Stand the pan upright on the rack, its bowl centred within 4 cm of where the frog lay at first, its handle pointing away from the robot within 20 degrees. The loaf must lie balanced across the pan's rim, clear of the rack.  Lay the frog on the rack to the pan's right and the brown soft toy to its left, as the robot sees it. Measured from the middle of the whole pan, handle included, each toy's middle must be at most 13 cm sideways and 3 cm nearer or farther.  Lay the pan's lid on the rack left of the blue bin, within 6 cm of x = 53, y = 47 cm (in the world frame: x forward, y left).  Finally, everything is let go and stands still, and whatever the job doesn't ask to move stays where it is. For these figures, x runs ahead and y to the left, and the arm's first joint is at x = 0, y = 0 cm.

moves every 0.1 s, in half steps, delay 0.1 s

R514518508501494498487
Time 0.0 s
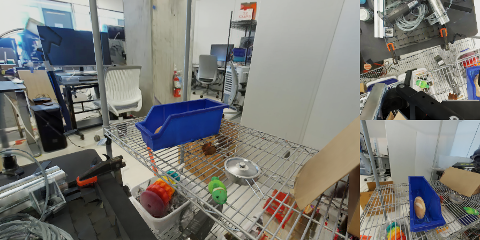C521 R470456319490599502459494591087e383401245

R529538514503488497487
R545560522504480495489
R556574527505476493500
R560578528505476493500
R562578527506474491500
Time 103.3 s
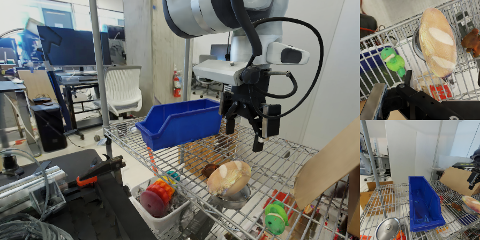C521 R537545345502600501461500592087e456407298

R499422502
R500456500
R500480500
R502496501
hold
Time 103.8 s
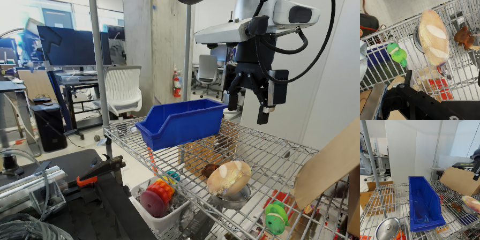C521 R537532345502600501461500592087e450402293

hold
hold
R506502502
R507502505
R507502505
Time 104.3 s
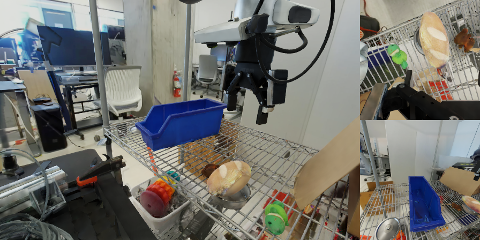C521 R536532344501600500461500592087e450402293

R507504503
R506506502
R504506501
R502504501
hold
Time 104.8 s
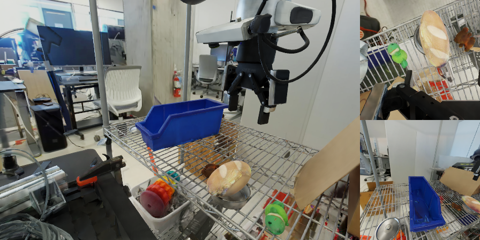C521 R537532345501600500461500592087e451402294

hold
hold
hold
hold
hold
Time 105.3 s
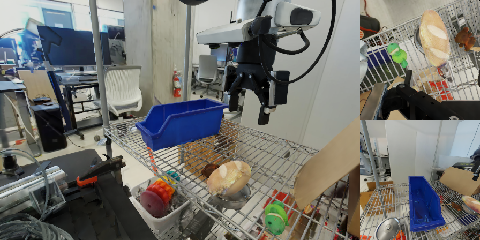C521 R537533345501600500461500592087e451403294

hold
hold
hold
hold
hold
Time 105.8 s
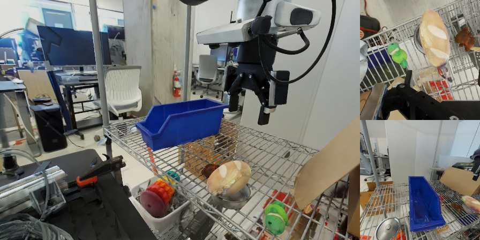C521 R537533345501600500461500592087e451403294

hold
hold
hold
hold
hold
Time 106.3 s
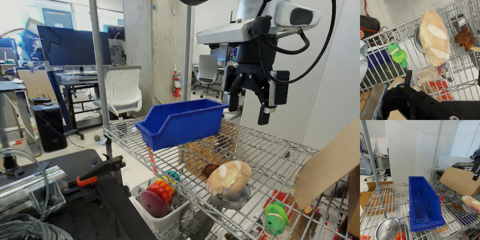C521 R537533345501600500461500592087e451403294

done
